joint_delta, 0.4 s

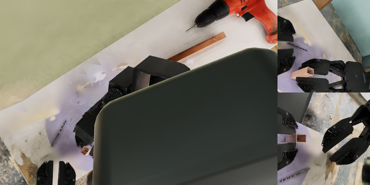R joints -8 -15 57 -116 32 39 69, 182 157 34, -23 67 -71, 94 34 1, 16. L joints 35 93 -52 -130 12 -17 54, 185 241 77, 79 -37 -48, -57 -73 -38, 15. Camera 121 39 824, 14 -9 -99, -55 -84 0

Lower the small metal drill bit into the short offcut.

R500500500500500500500484 L488628615577772412110501
